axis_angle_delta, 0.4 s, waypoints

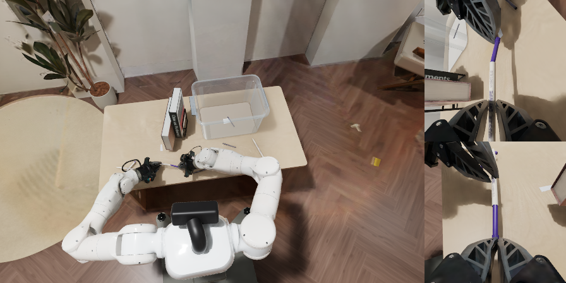R 442 114 51, 17 69 -71, 97 -24 0, 6. L 455 224 65, 57 -58 -58, -62 15 -77, 8. Camera -114 -45 1360, 47 -2 -88, -6 -100 0

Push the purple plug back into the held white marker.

right position: 0.1 0.6 1.4; rotation: -0.98 0.19 0.05 11.4; gripper: 0.0
left position: 0.0 0.0 0.0; rotation: -0.99 0.03 0.11 0.1; gripper: 0.0
